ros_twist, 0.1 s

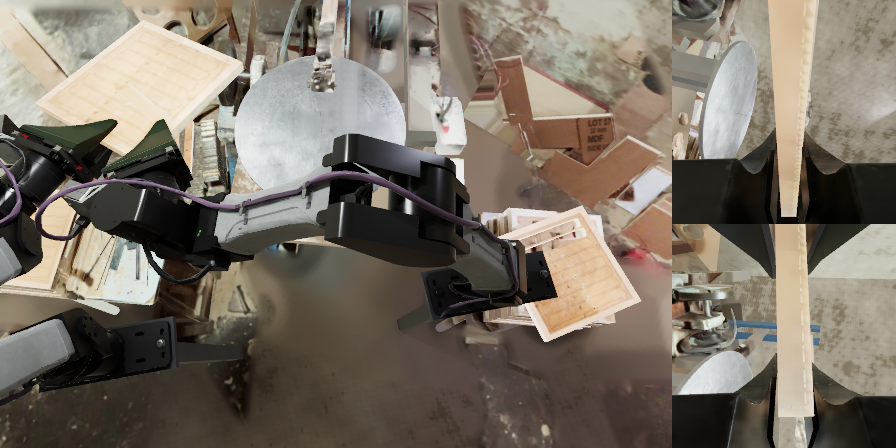R 288 156 150, 93 32 -20, 22 -4 97, 15. L 308 232 148, 80 -56 -21, 23 -3 97, 15. Camera -65 -43 716, 29 -5 -96, -18 -98 0

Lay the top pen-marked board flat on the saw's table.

right_twist: {linear: {x: -0.022, y: -0.054, z: -0.003}, angular: {x: 0.01, y: 0.02, z: -0.13}}
right_gripper: {position: 0.000}
left_twist: {linear: {x: -0.013, y: -0.058, z: -0.009}, angular: {x: 0.02, y: -0.01, z: -0.17}}
left_gripper: {position: 0.000}
